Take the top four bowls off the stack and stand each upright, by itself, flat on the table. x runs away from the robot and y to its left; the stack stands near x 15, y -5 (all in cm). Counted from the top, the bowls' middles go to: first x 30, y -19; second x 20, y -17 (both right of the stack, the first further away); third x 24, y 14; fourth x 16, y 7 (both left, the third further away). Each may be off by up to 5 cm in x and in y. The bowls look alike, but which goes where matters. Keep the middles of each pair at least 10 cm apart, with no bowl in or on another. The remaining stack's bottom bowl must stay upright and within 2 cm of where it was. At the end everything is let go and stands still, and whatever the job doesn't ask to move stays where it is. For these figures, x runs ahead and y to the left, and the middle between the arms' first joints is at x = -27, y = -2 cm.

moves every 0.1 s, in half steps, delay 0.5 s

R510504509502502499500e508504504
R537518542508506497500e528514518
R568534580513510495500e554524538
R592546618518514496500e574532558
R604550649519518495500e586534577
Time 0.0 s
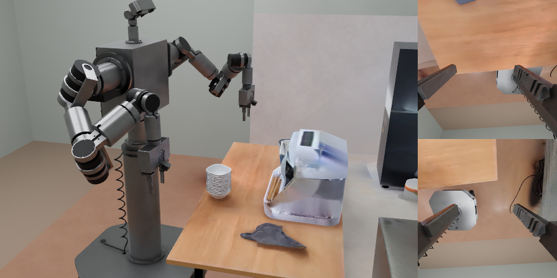C520 R455669595503600500465501406078e407626566 L548670796500600499465499406078e522626847

R610552677521520492500e591534597
R606548696518518491500e588530613
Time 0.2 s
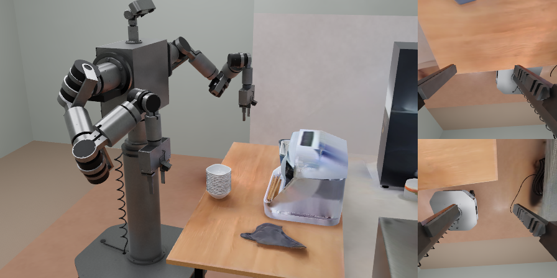C520 R458671598503600501462502408078e410627568 L548670796500600499465499406078e522626847

R595540706516516492500e581522624
R578530706516514490500e568514626
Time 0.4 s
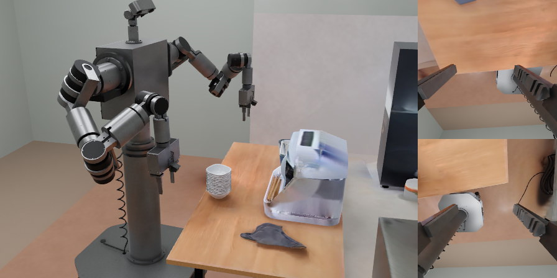C520 R468676609505600507456509411078e417630574 L548670796500600499465499406078e522626847

R559518691513510489500e550506618
R543506665511506490500e536500604
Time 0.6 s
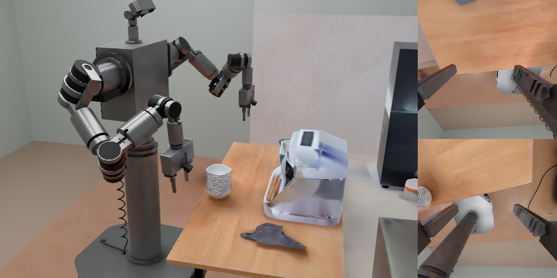C520 R480681627508599514448516416078e427633584 L548670796500600499465499406078e522626847

R527498626509504490500e522498577
R513496576506502493500e510498545
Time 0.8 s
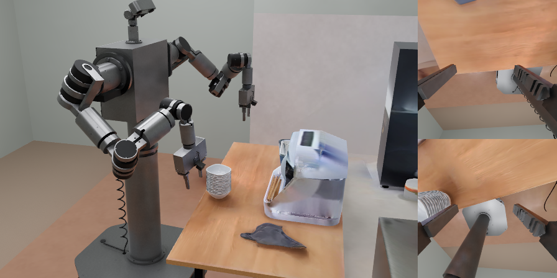C520 R491686648512598518443522421078e435635596 L548670796500600499465499406078e522626847

R503496533e502500518
R498496511
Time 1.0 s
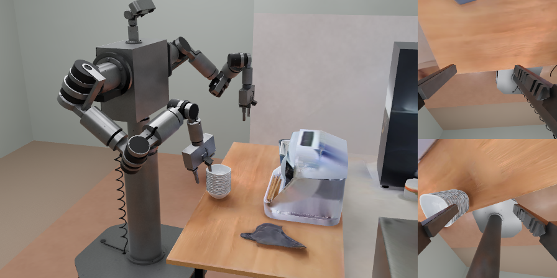C520 R496688663516597521440526424078e440636606 L548670796500600499465499406078e522626847

R498498507
R498498507
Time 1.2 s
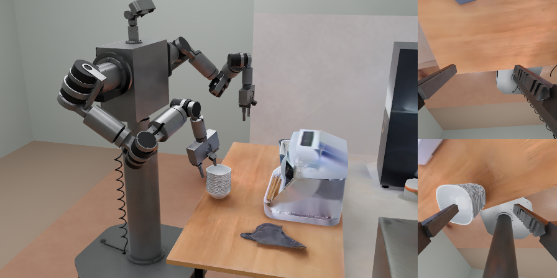C520 R501689682521595524439532428078e444636617 L548670796500600499465499406078e522626847

R498498507
R498498507
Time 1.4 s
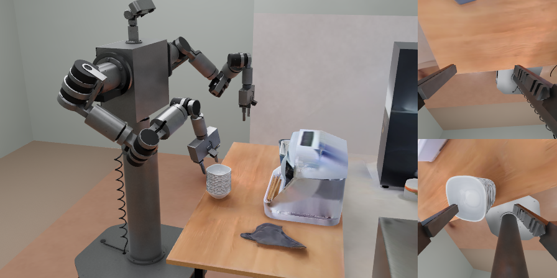C520 R502689685522595524439533428078e445636620 L548670796500600499465499406078e522626847

R499498504
hold
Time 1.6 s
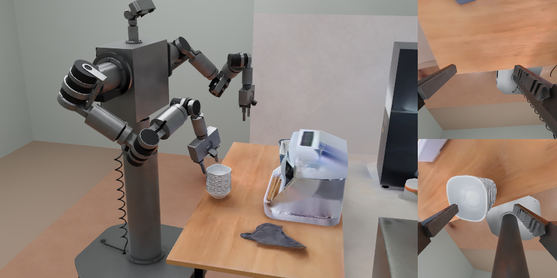C520 R502689685522594525439533428078e445636620 L548670796500600499465499406078e522626847

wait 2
R501512504502500499460
R502522506504500501460
R502526506505500502466
R504524505505500502481
R501512504503500501493
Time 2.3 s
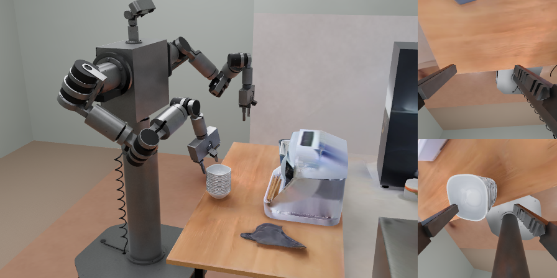C520 R502689685522594525439533428078e445636620 L548670796500600499465499406078e522626847

R501514504e506492493
R504518505e507490495
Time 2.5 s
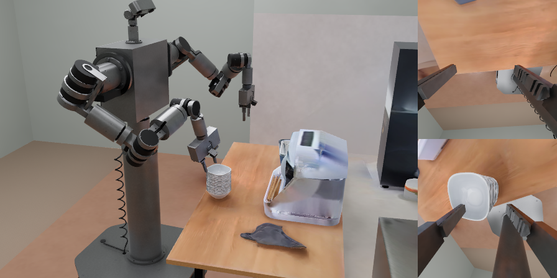C520 R502691687522594527439535429042e444637621 L548670796500600499465499406078e522626847

R505512502
R501508504
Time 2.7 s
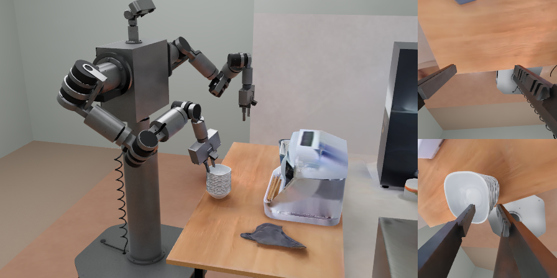C520 R503693687521593529439536429025e443638621 L548670796500600499465499406078e522626847

R501508504
R501504502500500500476
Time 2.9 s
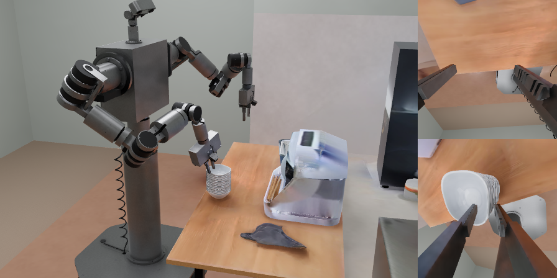C520 R502695688521593529439535429024e444637620 L548670796500600499465499406078e522626847

R500500500500500500476
hold
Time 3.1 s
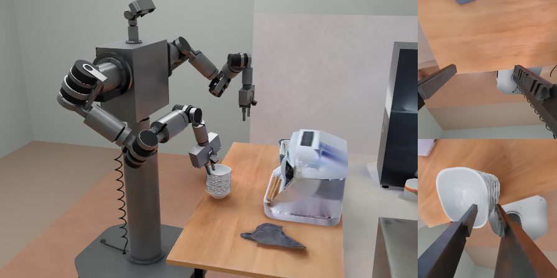C520 R503696688521594529439535429024e444637620 L548670796500600499465499406078e522626847

hold
hold
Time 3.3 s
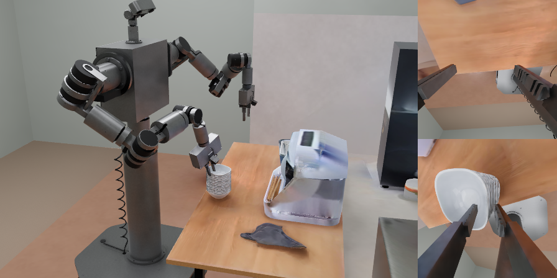C520 R503697688521594529438535430024e444637621 L548670796500600499465499406078e522626847

hold
R500488500
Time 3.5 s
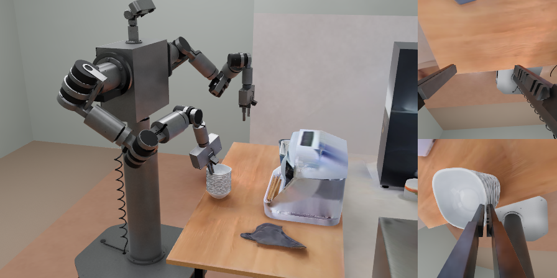C520 R503697688521594529438535429004e444637621 L548670796500600499465499406078e522626847

R500476500
R501474497
R502474499e513480489
R502472499e513480489
R501472497
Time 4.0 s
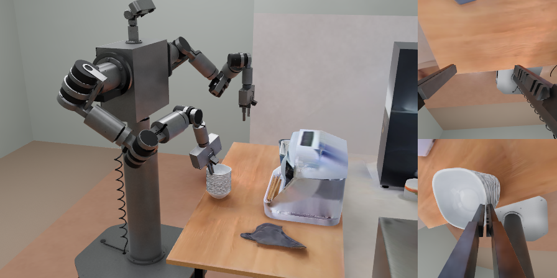C520 R503697688521594528439535429004e444637621 L548670796500600499465499406078e522626847

R500484500
R500494500
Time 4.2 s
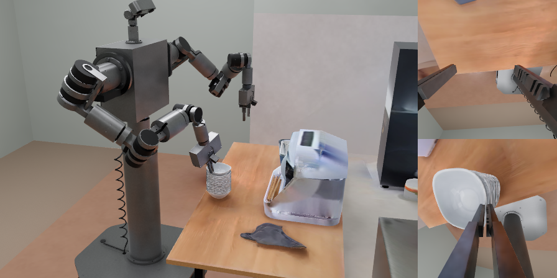C520 R503694688521594528439535429003e445635620 L548670796500600499465499406078e522626847

hold
hold
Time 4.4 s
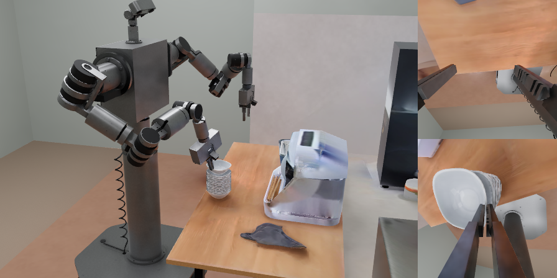C520 R503691688521594529439535429003e446634619 L548670796500600499465499406078e522626847

hold
R520498463497514499497e501494485
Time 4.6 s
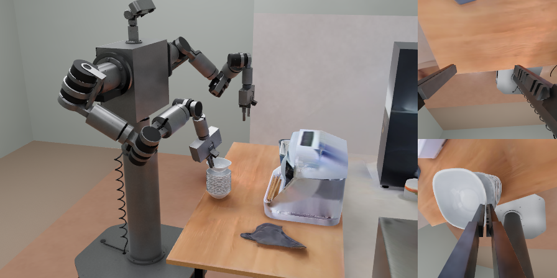C520 R503689688521594528439535429003e447633619 L548670796500600499465499406078e522626847

R555488395493542498497e504482458
R561484382491546499497e504478454
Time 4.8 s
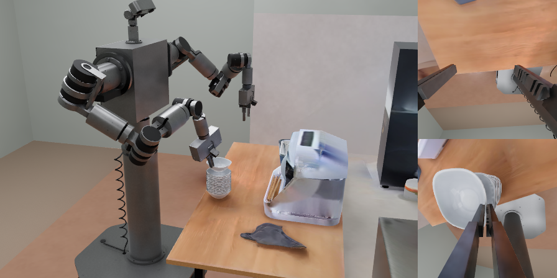C520 R503689688521594528439535429003e447632618 L548670796500600499465499406078e522626847

R531490440495520498497e503486478
R508496486
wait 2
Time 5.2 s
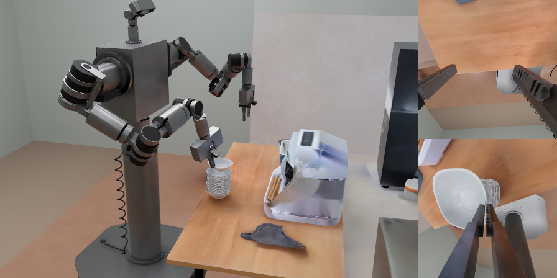C520 R508688678525594523429534438003e447631615 L548670796500600499465499406078e522626847

hold
R506508498501504502497e501500502
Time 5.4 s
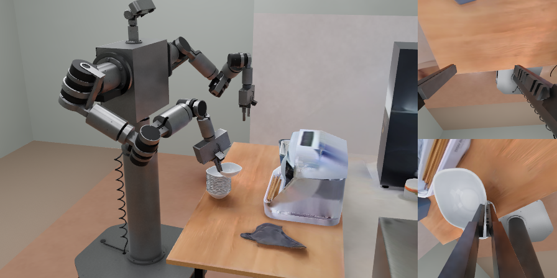C520 R512687670527594519423533445003e448630612 L548670796500600499465499406078e522626847

R519528487501512504497e499504504
R532552471503522503497e496510506
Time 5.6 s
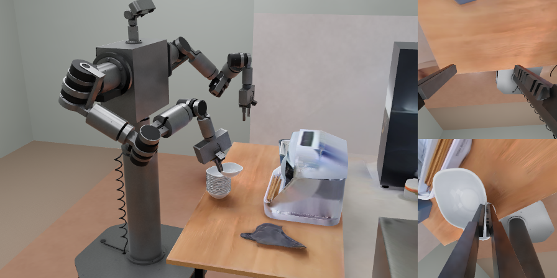C520 R512687670527594519424533445003e448629612 L548670796500600499465499406078e522626847

R544570456503528501497e494512507
R546582440501532502497e493512511
R545588426500536500497e494514513
R539584420497534499497e491514512
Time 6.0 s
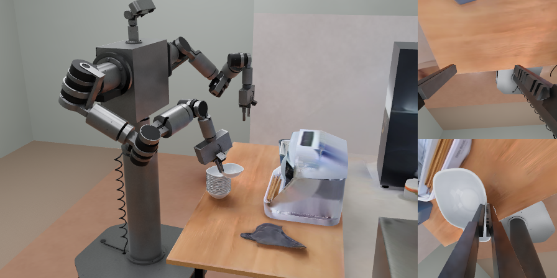C520 R515689668527594518421533448003e447630612 L548670796500600499465499406078e522626847

R532572418497530499497e494512513
R521552435497522497497e495508508
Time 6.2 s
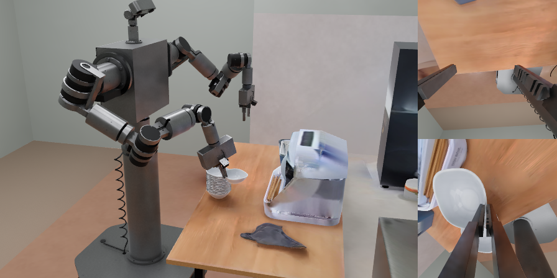C520 R519696664529594516416533457003e447631613 L548670796500600499465499406078e522626847

R511532460497512499497e497506503
R503510486e499502503
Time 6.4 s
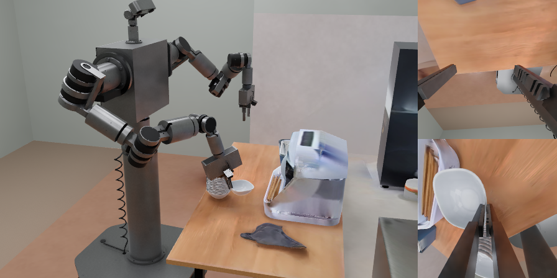C520 R524706656530594512411533469003e446632614 L548670796500600499465499406078e522626847

hold
hold
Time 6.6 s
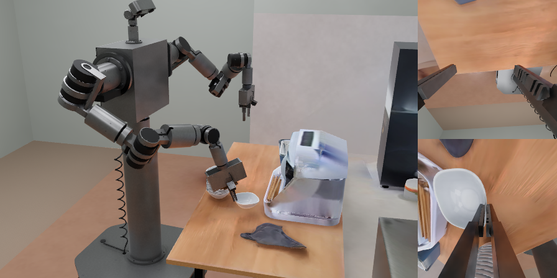C520 R527712649532594509408533477003e446633615 L548670796500600499465499406078e522626847

hold
hold
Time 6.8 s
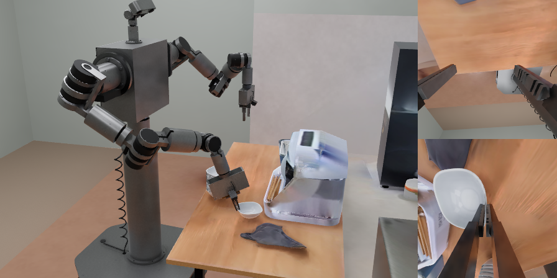C520 R529718642533594504407533483003e445634616 L548670796500600499465499406078e522626847

R500508500
R500512500
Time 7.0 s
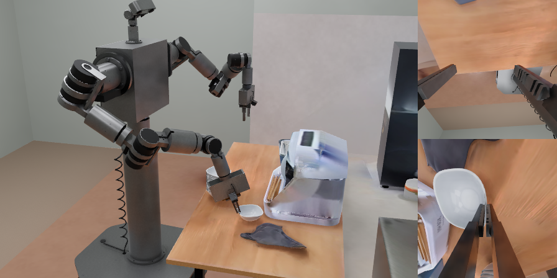C520 R529718641533594504407533484003e445634616 L548670796500600499465499406078e522626847

R498508501
R500506500
R500506500
R500504500500500500521
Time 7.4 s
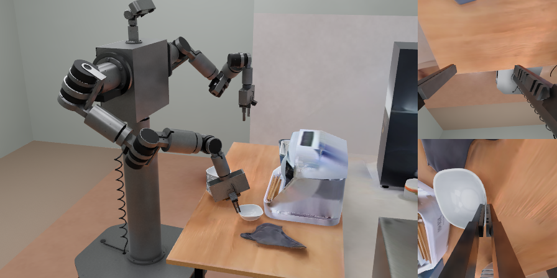C520 R529718642533594504407533484003e445634617 L548670796500600499465499406078e522626847

R500502500500500500521
R500500500500500500508
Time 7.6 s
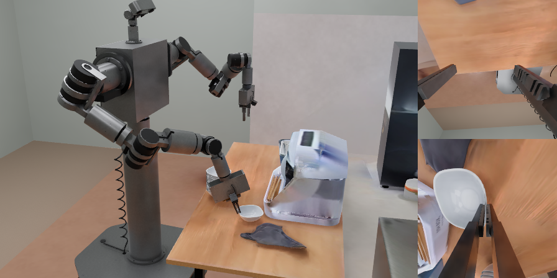C520 R529719642533594505407533484003e445634617 L548670796500600499465499406078e522626847

hold
hold
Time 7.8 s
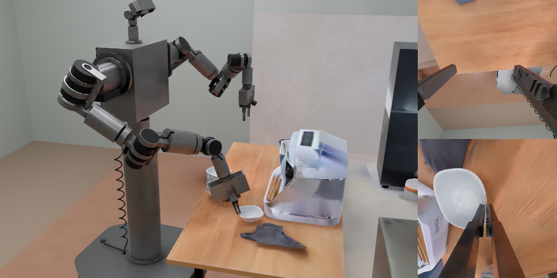C520 R529720642533594505407533484003e445634618 L548670796500600499465499406078e522626847

hold
R496490499
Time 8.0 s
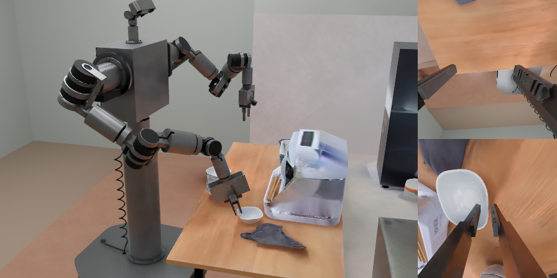C520 R529720641533594505407533484020e445635618 L548670796500600499465499406078e522626847

R491480499
R495476498
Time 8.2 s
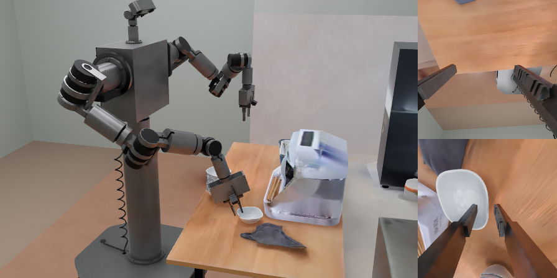C520 R529720641533594505407533484024e445635617 L548670796500600499465499406078e522626847

R499474498
R501484497
R501494497
hold
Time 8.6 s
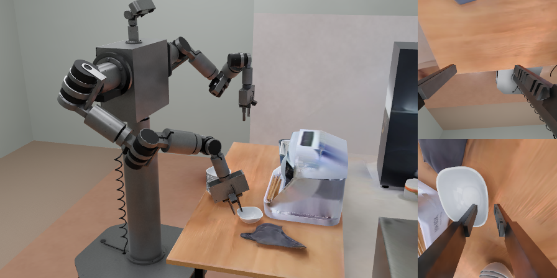C520 R528718642533594505407533484024e445635616 L548670796500600499465499406078e522626847

hold
hold
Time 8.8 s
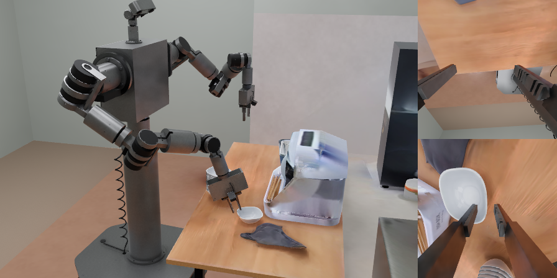C520 R527716642532594505407533484024e445634614 L548670796500600499465499406078e522626847

R497494516502496499500e500500500
R486476556503482501500e503498501
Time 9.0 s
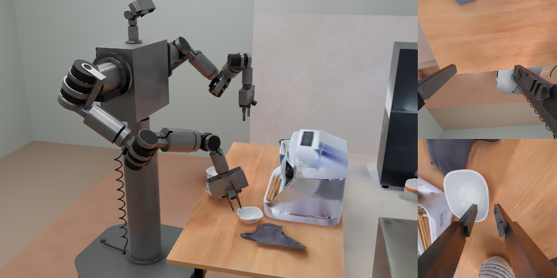C520 R528715642533594505407533484024e445634614 L548670796500600499465499406078e522626847

R467456602504464501500e505494502
R449438629506452500500e507492502
R431428636504444501500e509490507
R417424628504440499500e509490507
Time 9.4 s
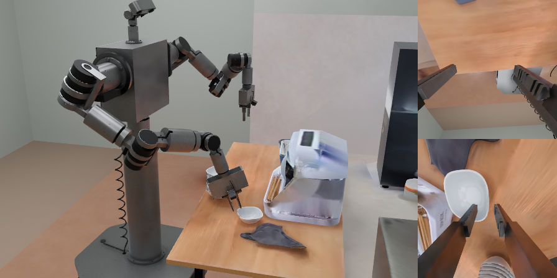C520 R527715643533594505407533483024e445634614 L548670796500600499465499406078e522626847

R415430606502444499500e508490505
R426444576501456497500e508490505
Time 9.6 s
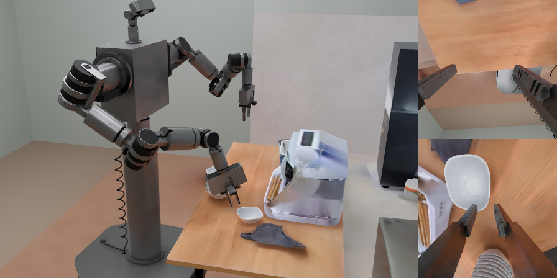C520 R524710654532594511410534472024e445633614 L548670796500600499465499406078e522626847

R453466545501474497500e504494501
R484490514500490500500e501498504
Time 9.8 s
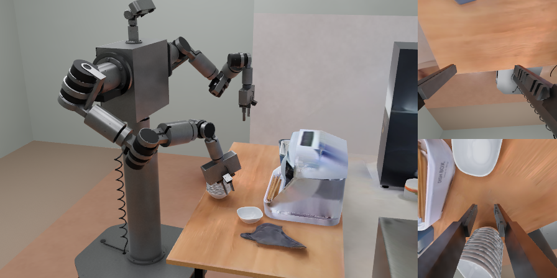C520 R517702669528594519418534453024e446633614 L548670796500600499465499406078e522626847

hold
hold
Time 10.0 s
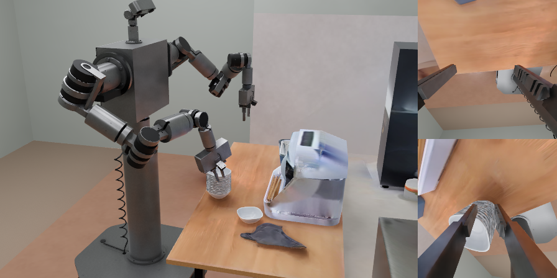C520 R508695681523594526430534437024e447632615 L548670796500600499465499406078e522626847

hold
hold
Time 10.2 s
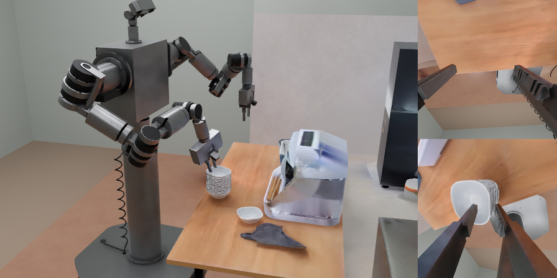C520 R502690686522593529438536430024e447631615 L548670796500600499465499406078e522626847

R498510501
R501520502498502501500
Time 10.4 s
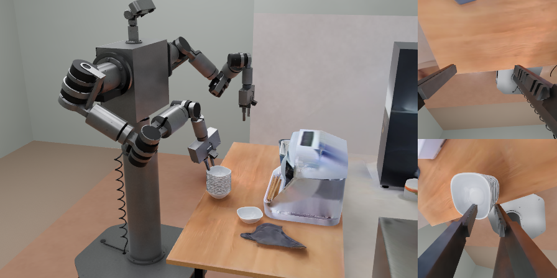C520 R502690686521593529439536429024e447631615 L548670796500600499465499406078e522626847

R501522502499504503500
R501520504
R501522504
R502522506
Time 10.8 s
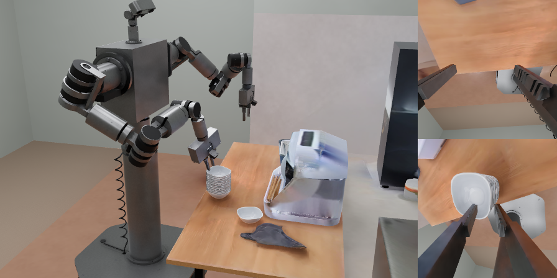C520 R502690686521593529439536430024e447631615 L548670796500600499465499406078e522626847

R504520505
R504518505
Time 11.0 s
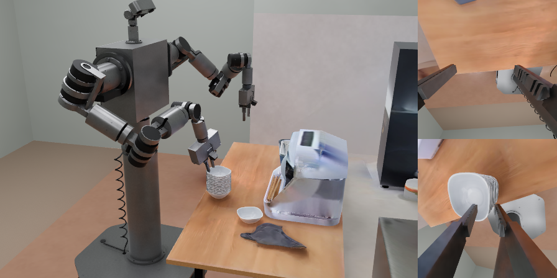C520 R502693686521594528438535430024e447632616 L548670796500600499465499406078e522626847

R501512504
R501508504
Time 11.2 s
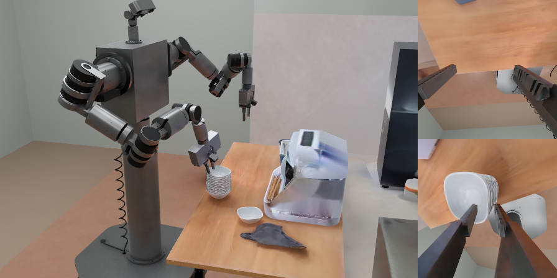C520 R502695687520594528437534430024e447632617 L548670796500600499465499406078e522626847

R501504502500500500476
R500502500500500500476
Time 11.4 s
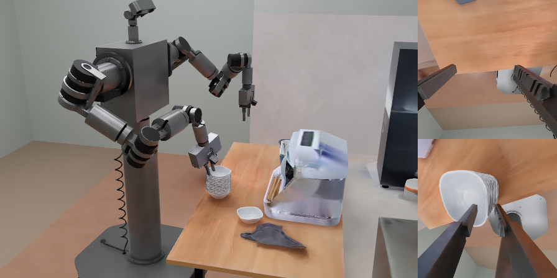C520 R503697687520594528437534430024e446633618 L548670796500600499465499406078e522626847

hold
hold
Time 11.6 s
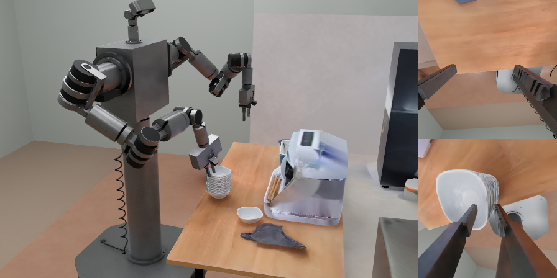C520 R503699688520594528437534430024e446633618 L548670796500600499465499406078e522626847

hold
hold
